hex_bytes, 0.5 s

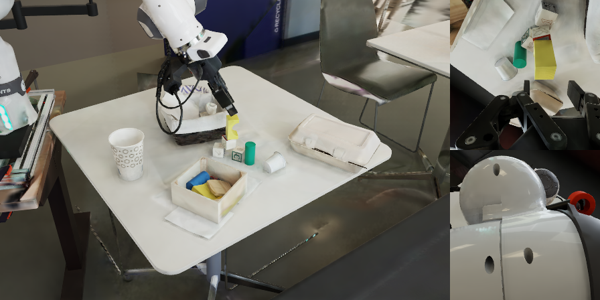R 20 530 972, 49 87 6, -14 0 99, 54. Camera 684, 0 57 82, 100 -1 0

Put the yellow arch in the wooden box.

8E67D59D87D88027AE626
